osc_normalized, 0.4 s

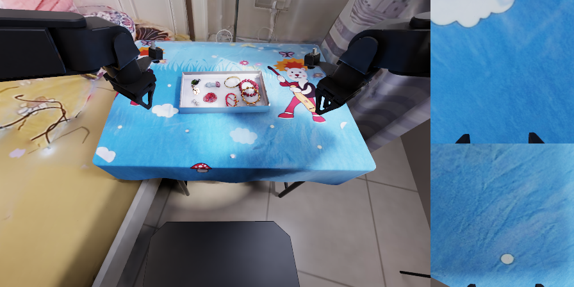R 521 -260 122, 0 -1 -100, 57 -82 1, 28. L 546 215 118, 3 -1 -100, -53 -85 -1, 30. Base. Camera 217 26 469, 50 -1 -87, -1 -100 0

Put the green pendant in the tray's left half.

[0.000, 0.000, 0.000, 0.000, 0.000, 0.000, 0.41, -0.078, 0.047, 0.006, -0.006, 0.024, -0.038, 0.40, 0.000, 0.000, 0.000]
